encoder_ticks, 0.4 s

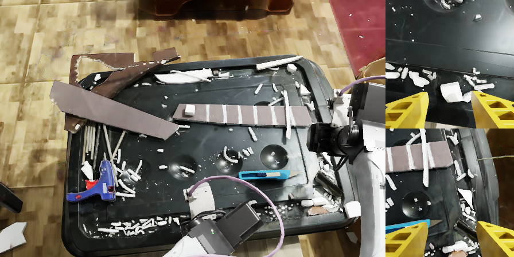R joints -12 98 89 -57 -3 -7, 398 -273 148, 42 -4 -91, -8 -100 0, 51. L joints -52 87 54 -47 -27 -65, 233 16 45, 46 16 -87, 28 -96 -3, 46. Camera 71 17 866, 44 2 -90, 2 -100 -2
1907,3158,3060,1404,2015,1971,51,1452,3038,2666,1514,1739,1303,46

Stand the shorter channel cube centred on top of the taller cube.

1907,3158,3060,1404,2015,1971,52,1446,3042,2640,1548,1734,1296,46
